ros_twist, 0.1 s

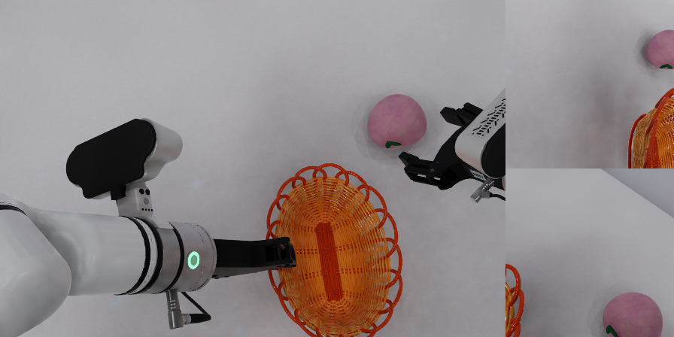R 449 -139 76, 51 44 -74, 78 -60 17, 61. L 295 4 87, 27 -55 -79, 11 -80 60, 7. Camera 105 10 781, 38 5 -93, 12 -99 0

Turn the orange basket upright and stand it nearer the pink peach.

right_twist: {linear: {x: 0.052, y: 0.049, z: -0.005}, angular: {x: -0.23, y: -0.42, z: 0.50}}
right_gripper: {position: 0.062}
left_twist: {linear: {x: -0.022, y: -0.015, z: -0.106}, angular: {x: -0.10, y: 0.00, z: 0.05}}
left_gripper: {position: 0.000}
